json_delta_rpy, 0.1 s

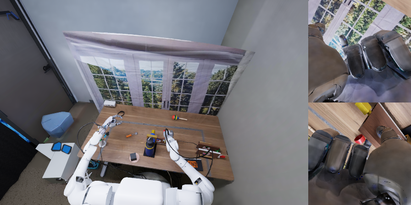R 522 -150 130, 2 -11 -99, -99 14 -4, 10, tips -40 -159 223, -38 -176 223, -17 -148 123, 4 -150 118, 19 -160 112. L 598 266 302, 29 -89 -34, 95 31 -1, 31, tips -69 139 224, -69 180 224, -34 144 124, -13 145 122, 3 152 113. Camera -98 -29 1280, 69 1 -72, 5 -100 4

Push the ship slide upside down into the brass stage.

{"right": {"position": {"x": 0.1, "y": 2.2, "z": -0.9}, "grip": 0.00}, "left": {"grip": 0.36}}
